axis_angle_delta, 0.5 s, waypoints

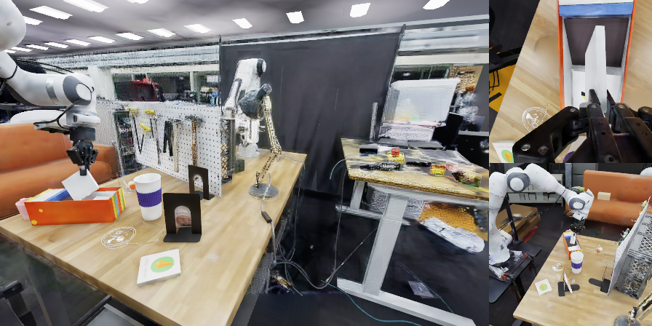R 472 371 171, -22 -16 -96, 80 54 -27, 11. Camera 143 -470 444, 84 45 -31, 48 -88 3

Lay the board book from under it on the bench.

position: -0.7 -0.3 0.8; rotation: 0.22 0.83 -0.52 0.5; gripper: 0.0
